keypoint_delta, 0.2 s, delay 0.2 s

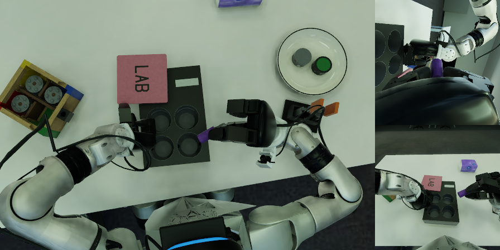R 48 572 57, -97 21 -14, -19 -97 -17, 17, tips -28 74 127, -27 99 122, -56 44 53. L -144 706 120, -25 43 87, 13 90 -42, 35, tips 25 61 122, 30 108 124, 53 41 49. Camera 780, 0 99 12, 100 0 0

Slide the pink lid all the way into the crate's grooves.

R500500500498488498503513502t500500500i500501500 L501505505495502499494490502t500500500i500500500m500500500
